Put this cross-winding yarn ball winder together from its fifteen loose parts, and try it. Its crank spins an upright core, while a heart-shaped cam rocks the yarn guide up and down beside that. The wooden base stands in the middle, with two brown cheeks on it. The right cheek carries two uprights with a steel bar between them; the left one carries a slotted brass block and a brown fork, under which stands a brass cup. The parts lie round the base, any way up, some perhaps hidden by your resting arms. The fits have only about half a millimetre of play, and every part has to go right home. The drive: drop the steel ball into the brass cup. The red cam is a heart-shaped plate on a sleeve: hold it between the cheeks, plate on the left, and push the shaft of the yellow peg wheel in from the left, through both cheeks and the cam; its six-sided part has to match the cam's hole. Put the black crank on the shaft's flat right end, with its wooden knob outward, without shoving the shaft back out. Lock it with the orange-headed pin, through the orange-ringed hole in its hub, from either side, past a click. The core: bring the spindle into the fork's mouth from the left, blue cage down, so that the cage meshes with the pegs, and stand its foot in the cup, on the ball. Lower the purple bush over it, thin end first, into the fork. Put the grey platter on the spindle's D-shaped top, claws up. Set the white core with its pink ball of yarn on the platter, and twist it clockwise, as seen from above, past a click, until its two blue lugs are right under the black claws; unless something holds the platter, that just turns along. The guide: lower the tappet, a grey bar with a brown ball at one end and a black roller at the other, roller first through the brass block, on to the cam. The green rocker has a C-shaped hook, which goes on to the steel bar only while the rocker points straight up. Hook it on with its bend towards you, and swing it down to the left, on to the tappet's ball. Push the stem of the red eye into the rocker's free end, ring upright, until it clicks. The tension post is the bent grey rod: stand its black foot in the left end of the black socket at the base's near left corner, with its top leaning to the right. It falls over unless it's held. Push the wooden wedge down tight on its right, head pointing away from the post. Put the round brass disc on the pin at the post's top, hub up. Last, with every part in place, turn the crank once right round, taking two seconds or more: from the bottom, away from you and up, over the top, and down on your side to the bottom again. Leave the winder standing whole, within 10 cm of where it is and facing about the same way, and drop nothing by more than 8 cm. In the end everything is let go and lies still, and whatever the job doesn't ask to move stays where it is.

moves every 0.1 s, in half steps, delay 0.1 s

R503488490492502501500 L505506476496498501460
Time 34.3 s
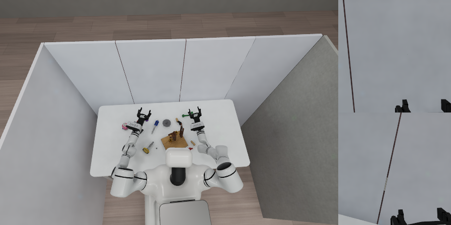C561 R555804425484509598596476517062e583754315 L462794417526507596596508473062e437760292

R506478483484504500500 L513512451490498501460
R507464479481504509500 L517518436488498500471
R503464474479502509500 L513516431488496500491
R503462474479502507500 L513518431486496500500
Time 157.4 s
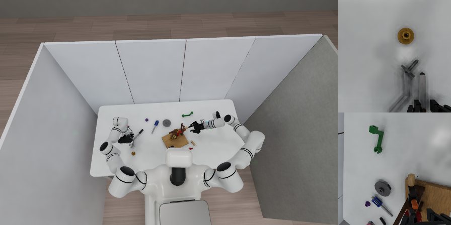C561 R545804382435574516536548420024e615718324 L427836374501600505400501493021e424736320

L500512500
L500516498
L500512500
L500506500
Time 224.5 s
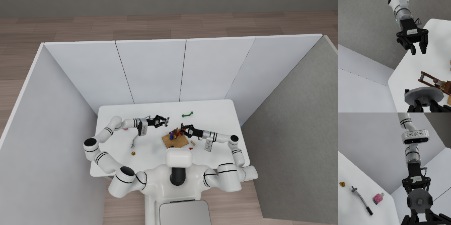C561 R526773368406514531510424565019e607752291 L499774383587539528482581444019e408718317

L497488492487492488490
L499490490487494488490
L497490492491496491490
L497496496495496495490
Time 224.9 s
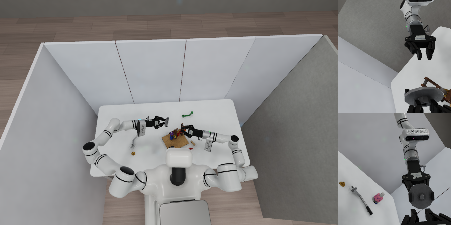C561 R526773368406514531510424565019e607752291 L499772381589535529490577437019e407721314

Le499512492
Le501510494
hold
hold
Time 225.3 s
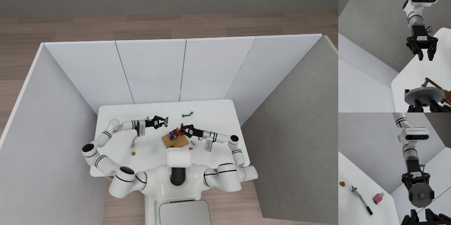C561 R526773368406514531510424565019e607752291 L499771381589534530492577436019e406722312

hold
hold
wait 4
R475502509
R451506516498498498500
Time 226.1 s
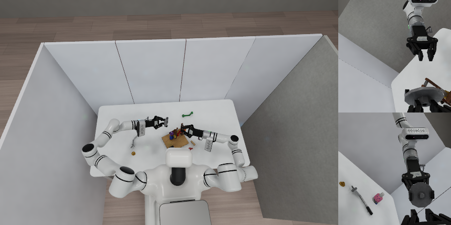C561 R525773369406514532510424565019e606752292 L499771381589534530492576436020e406722312

R431506515
R433504515
R453502508
R463502507
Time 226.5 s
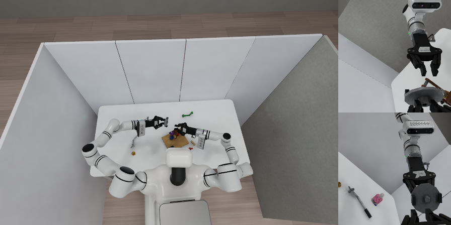C561 R513774373406515531509425565019e602754296 L499771381589534530492576436020e406722312

R463506507
R463506507e474512513
R479504503e481508508
R483498504
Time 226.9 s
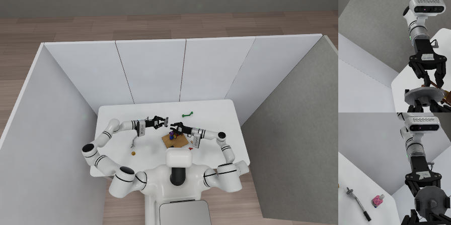C561 R508776374406515530509425565019e599755298 L499771381589534530492576436020e406722312

R481500504
R479500503
R486502500
R486504500
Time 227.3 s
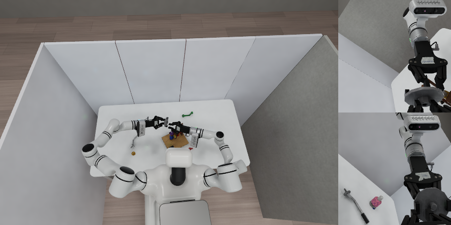C561 R505776375406515531509425565019e597756299 L499771381589534530492576436020e406722312

R484504502
R482502502
R486502500
R492502499
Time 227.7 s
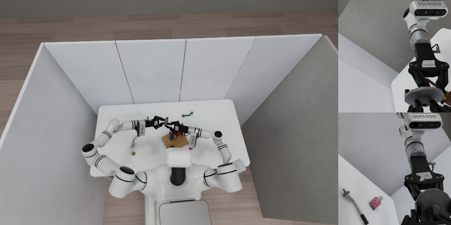C561 R502776376406515531509425565019e595756300 L499771381589534530492576436020e406722312

R496502497
R496502497500498500481
R496500497500498500481
R496498497500498500493
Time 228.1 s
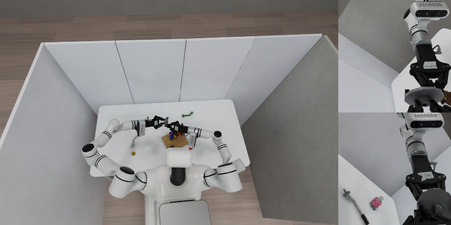C561 R502777376406515530509425565008e595757301 L499771381589534530492576436020e406722312

R496498497500500500493
R498498498500500500493
R498498498
hold
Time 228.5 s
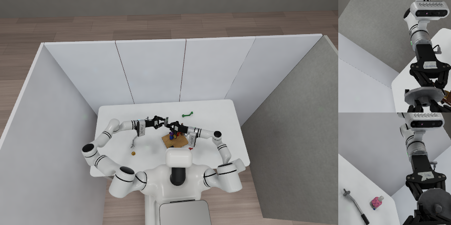C561 R502777376406515530509425565008e595757301 L499771381589534530492576436020e406722312

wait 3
L500500500500500500514
L500500500500500500513
L500500500500500500511
R502504502
R502504502
